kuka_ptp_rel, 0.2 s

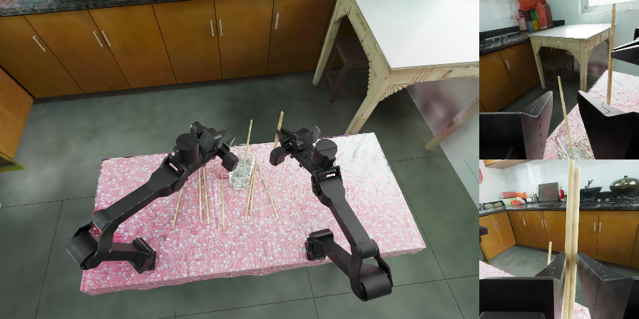R joints 10 57 41 9 -22 3, 338 -186 307, 85 52 -10, 52 -85 -8, 9. L joints -45 81 63 6 2 6, 331 -18 312, 68 -70 -21, -73 -68 -9, 26. Camera -123 -29 989, 47 -2 -88, -6 -100 -1

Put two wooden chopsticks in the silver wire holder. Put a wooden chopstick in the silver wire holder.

R: GRIP(0.0)
L: PTP_REL {A1 -0.05, A2 -6.17, A3 5.29, A4 -15.89, A5 -0.28, A6 6.20}
